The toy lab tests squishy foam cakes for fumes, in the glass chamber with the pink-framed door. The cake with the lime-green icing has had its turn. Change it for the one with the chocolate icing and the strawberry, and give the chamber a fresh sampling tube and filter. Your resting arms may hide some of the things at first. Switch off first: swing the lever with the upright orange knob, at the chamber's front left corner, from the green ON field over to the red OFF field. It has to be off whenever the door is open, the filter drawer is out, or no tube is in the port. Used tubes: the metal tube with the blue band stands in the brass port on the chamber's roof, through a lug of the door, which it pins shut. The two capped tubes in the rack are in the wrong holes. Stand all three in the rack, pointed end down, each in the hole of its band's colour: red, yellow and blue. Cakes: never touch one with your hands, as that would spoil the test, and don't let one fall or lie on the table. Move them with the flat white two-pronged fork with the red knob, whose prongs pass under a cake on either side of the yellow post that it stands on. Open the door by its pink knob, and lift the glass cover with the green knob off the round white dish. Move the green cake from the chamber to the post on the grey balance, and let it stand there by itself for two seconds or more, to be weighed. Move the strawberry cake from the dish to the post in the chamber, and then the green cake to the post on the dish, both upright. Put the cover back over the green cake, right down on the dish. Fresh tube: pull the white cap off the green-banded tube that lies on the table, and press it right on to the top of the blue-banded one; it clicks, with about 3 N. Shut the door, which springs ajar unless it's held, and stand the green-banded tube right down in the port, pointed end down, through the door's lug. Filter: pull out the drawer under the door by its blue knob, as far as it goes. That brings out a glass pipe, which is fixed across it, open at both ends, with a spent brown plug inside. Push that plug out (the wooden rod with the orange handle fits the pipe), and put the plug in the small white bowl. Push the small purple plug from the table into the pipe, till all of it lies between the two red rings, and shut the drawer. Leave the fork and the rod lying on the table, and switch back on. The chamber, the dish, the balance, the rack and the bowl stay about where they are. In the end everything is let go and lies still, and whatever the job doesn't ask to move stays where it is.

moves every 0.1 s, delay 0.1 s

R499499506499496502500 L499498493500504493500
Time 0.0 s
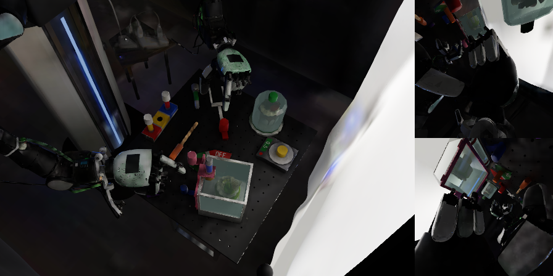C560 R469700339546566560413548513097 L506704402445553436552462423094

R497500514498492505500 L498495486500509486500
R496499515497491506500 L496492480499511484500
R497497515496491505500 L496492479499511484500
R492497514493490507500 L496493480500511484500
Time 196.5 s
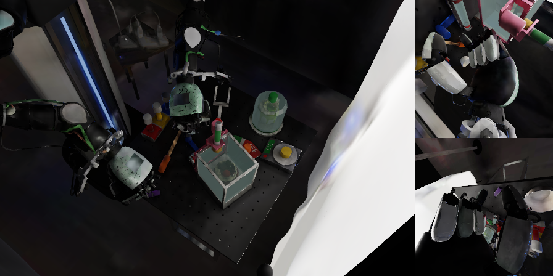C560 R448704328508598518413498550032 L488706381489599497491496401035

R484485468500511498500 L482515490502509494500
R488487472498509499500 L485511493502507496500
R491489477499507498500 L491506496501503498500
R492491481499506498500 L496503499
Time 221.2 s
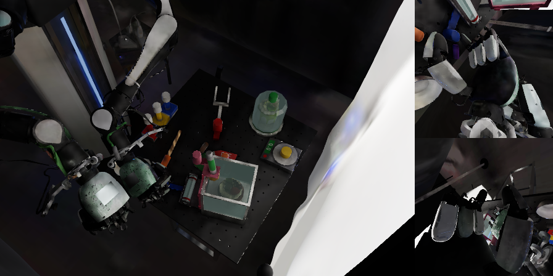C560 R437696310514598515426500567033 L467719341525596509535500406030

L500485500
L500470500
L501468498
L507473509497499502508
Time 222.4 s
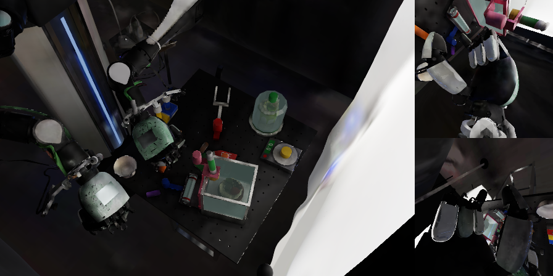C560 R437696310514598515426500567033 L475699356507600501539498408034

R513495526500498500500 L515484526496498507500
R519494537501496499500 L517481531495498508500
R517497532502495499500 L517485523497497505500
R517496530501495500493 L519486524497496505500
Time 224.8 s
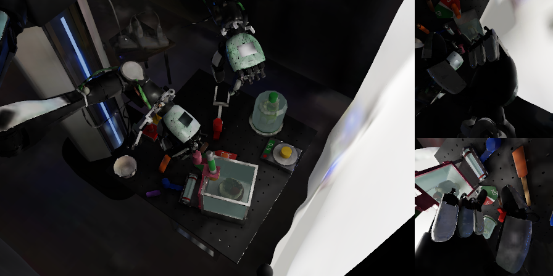C560 R478704358510598515414501551031 L513682398448578465556500417034

R525517521500497500500 L504501503
R527519521500497500500
R520515519500497501500 L498501499
R517513517501497501500
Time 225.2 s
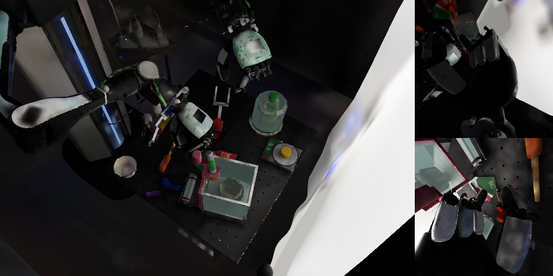C560 R486709364509599515413501549031 L515682399448577463558500419034

R516512515
R515511513500498500500
R512509512
R510507510
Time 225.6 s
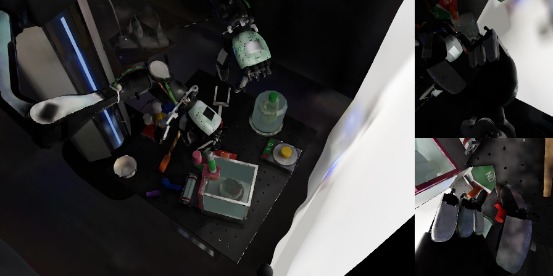C560 R492713368508599515412500547031 L515682399448577463558500419034

R508506508
R507505507500499500500
R506505507
R506505507
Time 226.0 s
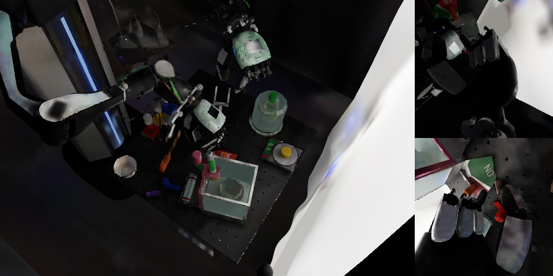C560 R495715370508599515411500546031 L515682399448577463558500419034

R506506506500498500500
R504504505
R502503503
R501501501
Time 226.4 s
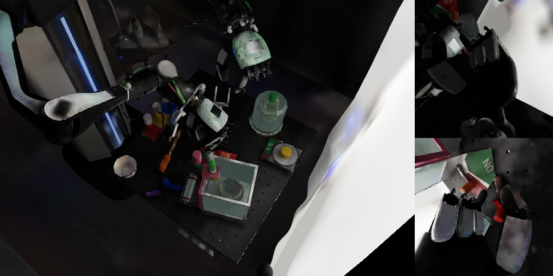C560 R496716372508599515411500545031 L515682399448577463558500419035

hold
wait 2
R500507503
R500512504500499500500
R499514504
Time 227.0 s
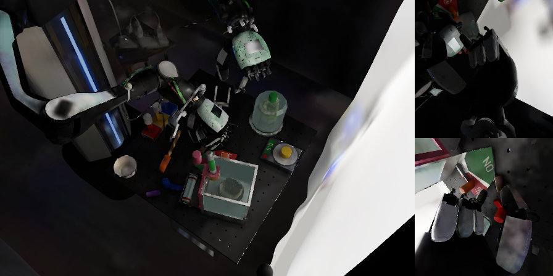C560 R497717372509599515411501545031 L515682399448577463558500419035

R499512504500498501500
R500509503
R500507502
R500507501
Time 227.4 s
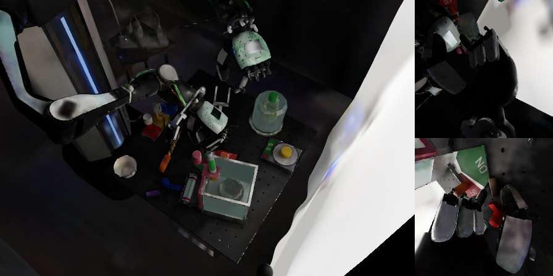C560 R497721373507599515410500543031 L515682399448577463558500419035

R500507500
R500508500
R500506501
R500505501501500500472
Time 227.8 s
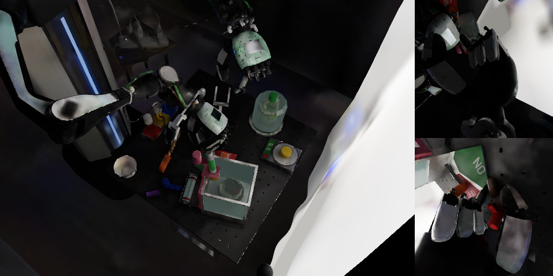C560 R497723373508599515410501543031 L515682399448577463558500419035

R499505500501500501472
R499504498500500501485
R499502498500500500494
R499502498500500500494
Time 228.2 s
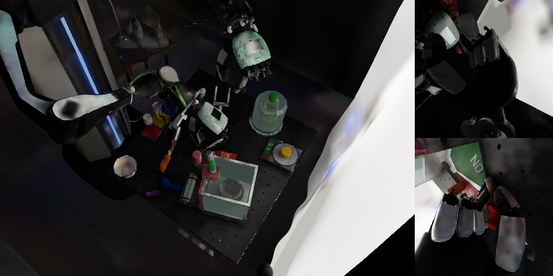C560 R497724374508598516410500543011 L515682399448577463558500419035

R498502498500500501494
R499502499
R499502499
R499502499
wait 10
R497486498
R495471498
R483471493
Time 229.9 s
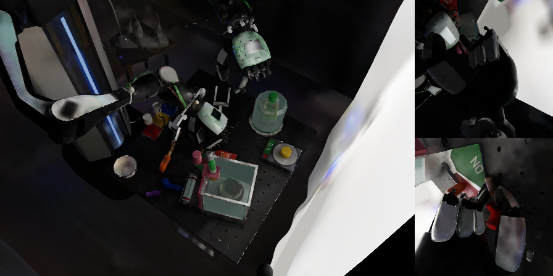C560 R496723374505599516409498542011 L515682399448577463558500419035

R475475489500500497494
R466483485
R475490487
R476491487
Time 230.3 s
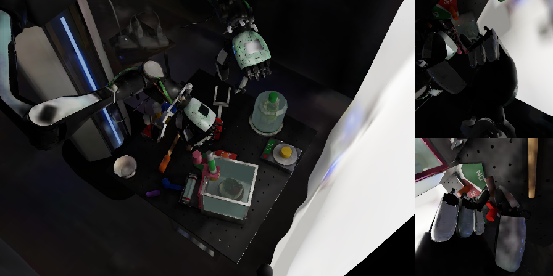C560 R487715371506598517409499541011 L515682399448577463558500419035

R471490488
R463489487
R474491488
R474492486
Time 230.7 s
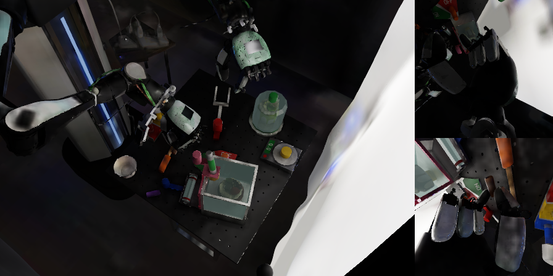C560 R476713368506598517409498541011 L515682399448577463558500419035

R470492486
R463492485
R473494488
R474494487
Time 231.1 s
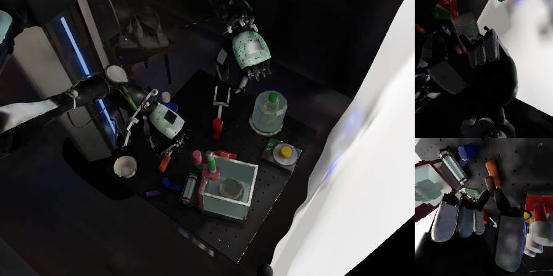C560 R465711364506598517409499542011 L515682399448577463558500419035

R469495488
R464496487
R472496487
R478495488
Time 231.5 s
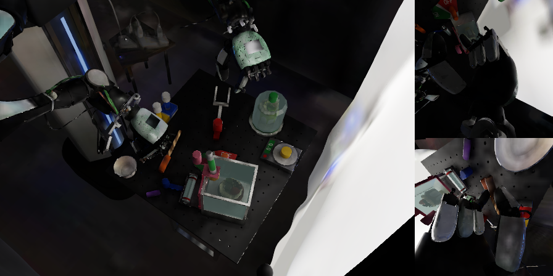C560 R454711360506598517409499542011 L515682399448577463558500419035

R481496491
R482497492
R484497493
R487496494
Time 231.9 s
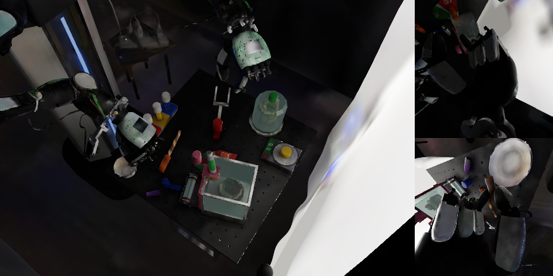C560 R447711357507598516409499542011 L515682399448577463558500419035

R490497496
R492497497
R493497497
R493497497
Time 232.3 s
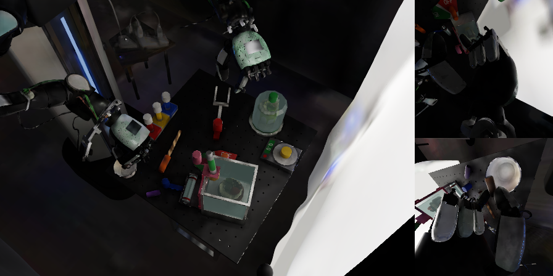C560 R443710356506598516409499542011 L515682399448577463558500419035

R493497497
R495497498
R498497500
R501497501
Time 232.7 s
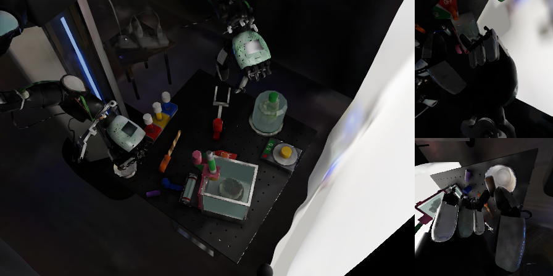C560 R441710355506599516410499543011 L515682399448577463558500419035

R501498501
R501498501
R501497501
R501498501
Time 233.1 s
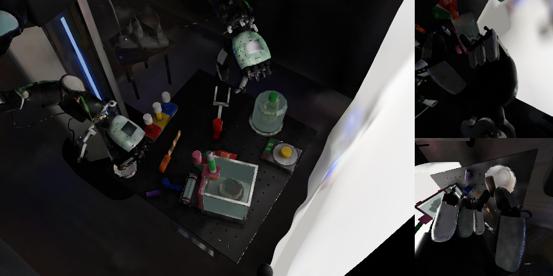C560 R441710355506599516409499542011 L515682399448577463558500419035

hold
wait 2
R500504500
R500508500
R499510499
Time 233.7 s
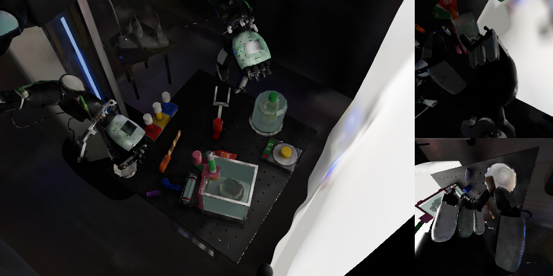C560 R441710355508598516409500542011 L515682399448577463558500419035

R499508500
R500507499
R500507499
R500509499
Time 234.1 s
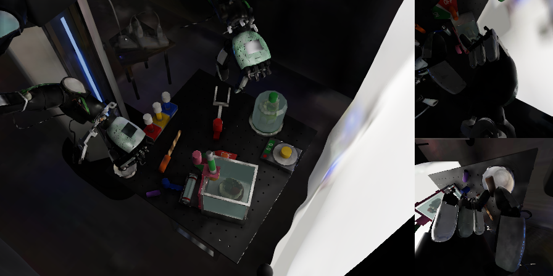C560 R441713355507598516409500542011 L515682399448577463558500419035

R500509499
R500506500500500501516
R500503500500500501516
R500501500500500500512
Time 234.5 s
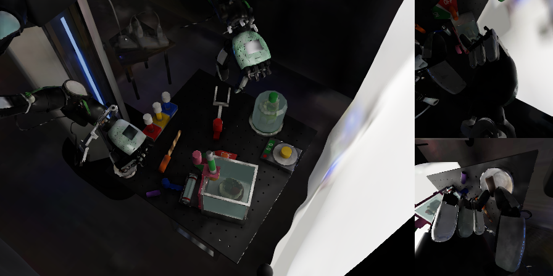C560 R441715355507598516409499542012 L515682399448577463558500419035

R500501500500500500507
R500501500500500500506
R500501500500500500505
R500501500500500500505
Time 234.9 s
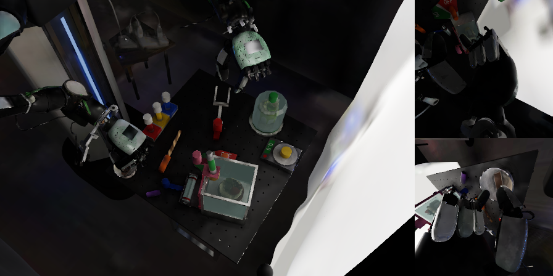C560 R441715355507598516409499542016 L515682399448577463558500419035

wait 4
R500491500
R500482500
R504476495500506499513
R508474491501511498513
R512483488501516497511
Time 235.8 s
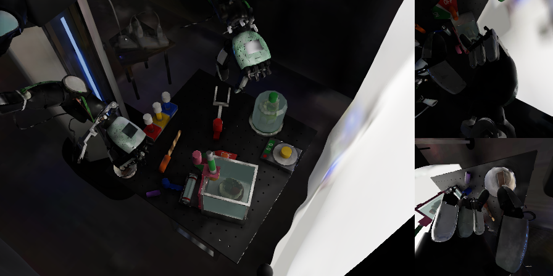C560 R441710354506599516411498546020 L515682399448577463558500419035

R515492486501518496508
R516499486501519497506
R516502487502518498505
R518503488502518498505
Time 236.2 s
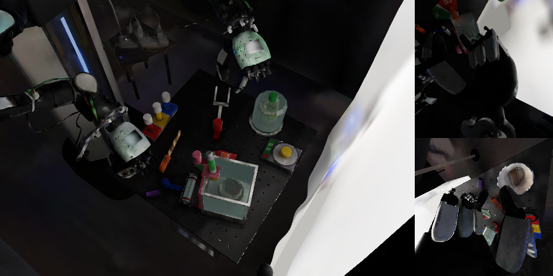C560 R445707348513598514426500567025 L515682399448577463558500419035

R517505487501518498500
R517508487501518498500
R516510487502518498500
R515511488501517499500
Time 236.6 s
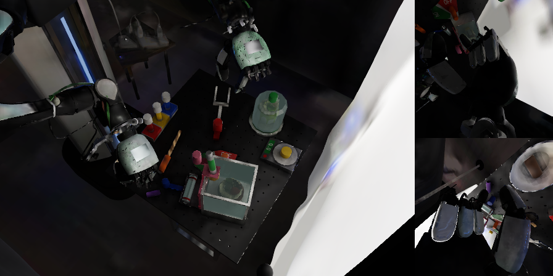C560 R450709342519597512445500584026 L515682399448577463558500419035

R513510490501515499500
R511509493501512499500
R507506497500506500500
R506504497500505500500
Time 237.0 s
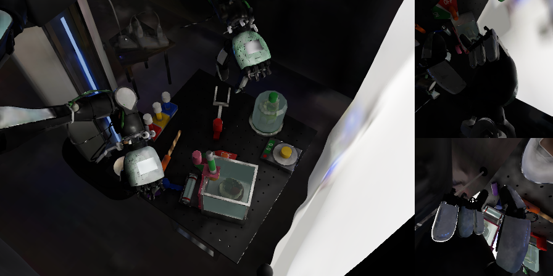C560 R454713337523597509462500593026 L515682399448577463558500419035

R505505497501505499500
R505505496501506499500
R504504495501506500500
R505504496501506500500
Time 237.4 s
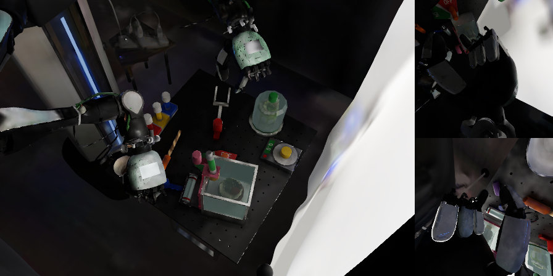C560 R456715336524597508469500595026 L515682399448577463558500419035

R506504496500506499500
R504503498500504500500
R502502500
hold
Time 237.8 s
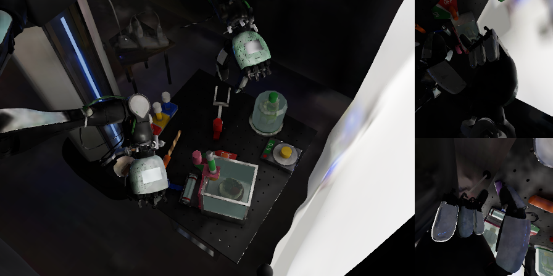C560 R457716334525597506476500597026 L515682399448577463558500419035

hold
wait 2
R500506501
R500511501
R500513501
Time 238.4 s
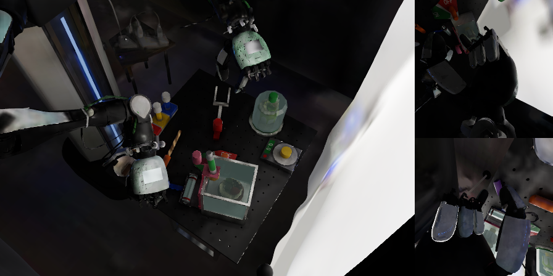C560 R458717334525597506476500597026 L515682399448577463558500419035

R500512501
R501510501
R501507500
R500507500
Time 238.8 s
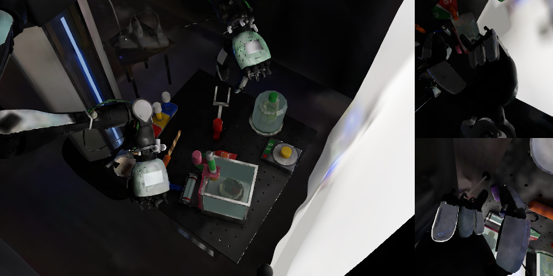C560 R458721335525597507477499597026 L515682399448577463558500419035

R500508500
R500509500
R500506501
R500503501500500500472
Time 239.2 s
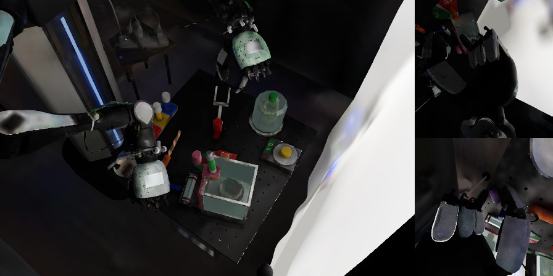C560 R458723334525597506477500597026 L515682399448577463558500419035

R500503501500500499472
R500503499500499500486
R499501499500499500494
R500501500500500500494
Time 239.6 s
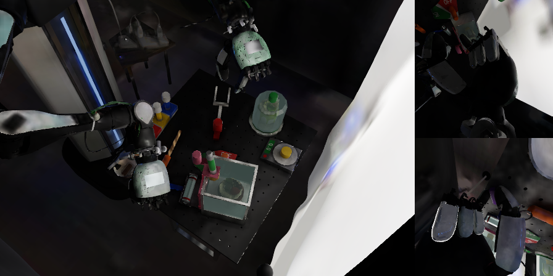C560 R458724335525597506476500597011 L515682399448577463558500419035

R499501500500500500494
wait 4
R501486499500498500494
R502471497499497499494
R508475490497491496494
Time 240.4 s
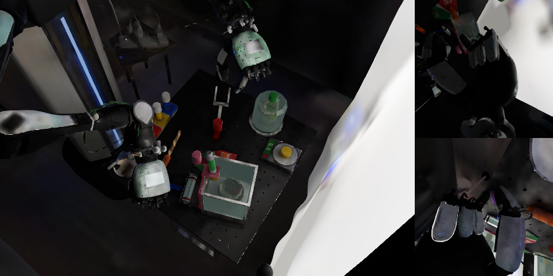C560 R458722335524597507474499597011 L515682399448577463558500419035

R513485481494485493494
R512494479494482494494
R509497479494482495494
R510496479494481495494
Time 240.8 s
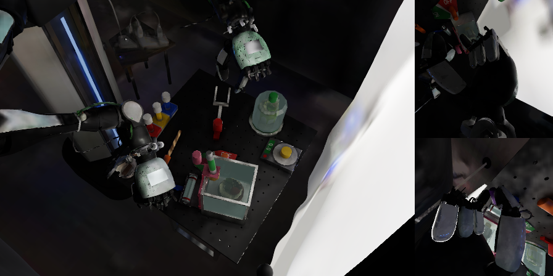C560 R463717330530595507455508589011 L515682399448577463558500419035

R509496478494482495494
R509497478494482495494
R509497477493482495494
R510499479493482495494
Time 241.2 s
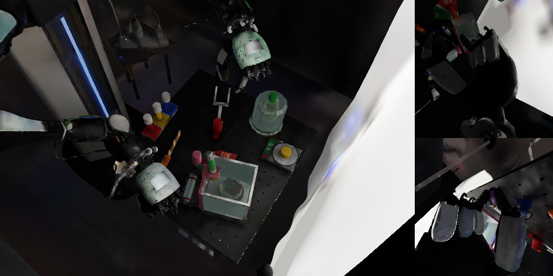C560 R468717324536593510434518572011 L515682399448577463558500419035

R510499479492482496494
R510500480492482496494
R511501481492482496494
R511502480491483496494
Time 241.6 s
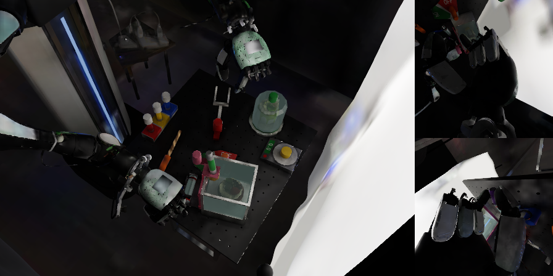C560 R474717319541590514419529551011 L515682399448577463558500419035

R511501481492484496494
R507500485494490498494
R507501491495493498494
R510501500496493497494
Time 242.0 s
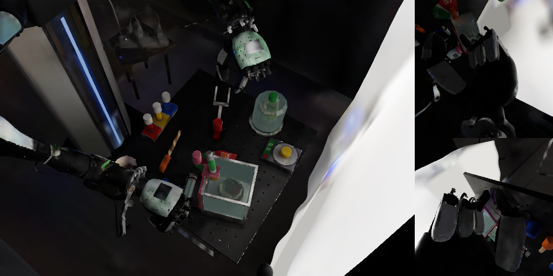C560 R477718314542589515413536533011 L515682399448577463558500419035

R510501503496492497494
R507500503498496498494
R505499502
R505498505
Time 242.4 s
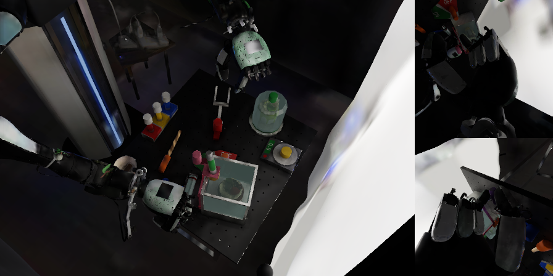C560 R479720314542589515411538525011 L515682399448577463558500419035

R505498508
R505498509
R505497507
R505497505
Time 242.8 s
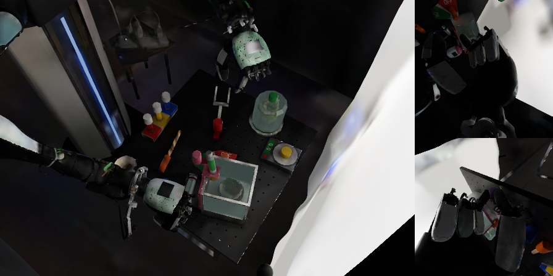C560 R479720316542590514411537525011 L515682399448577463558500419035

R504496502
R504496501
R504496501
R504496501
R503497501
